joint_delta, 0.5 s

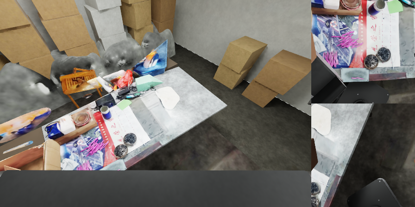R joints 88 -66 -147 87 141 52, 249 -508 739, 57 -1 -82, -51 -79 -34, 75. L joints -96 -67 -144 103 -150 140, 240 533 733, 53 2 -85, 51 -81 30, 75. Torso joints 417. Base. Camera 23 1 1049, 63 0 -78, 0 -100 0

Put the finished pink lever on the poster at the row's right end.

B524503480
